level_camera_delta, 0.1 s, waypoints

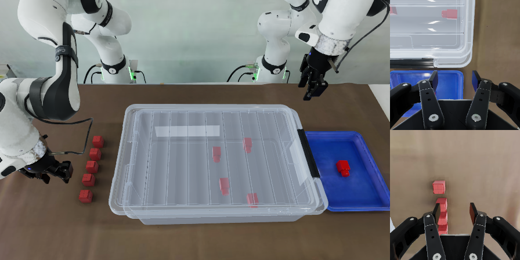R -404 738 347, 0 100 1, -100 0 -2, 56. L 365 582 589, 0 100 0, -2 0 100, 56. Camera 886, 2 80 59, 100 -3 0

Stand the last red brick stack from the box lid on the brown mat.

done
